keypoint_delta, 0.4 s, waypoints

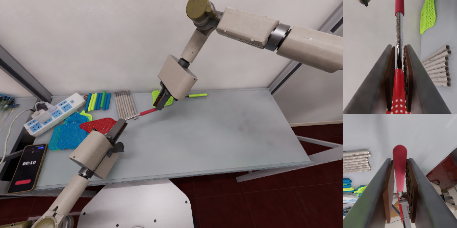R -27 425 296, -46 80 -38, 41 -19 -89, 11. L -150 437 222, 34 12 93, 7 99 -16, 8. Camera 551, 4 85 52, 100 -5 0

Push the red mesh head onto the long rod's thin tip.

R499500498505497490496501509 L508501502493491504494506502
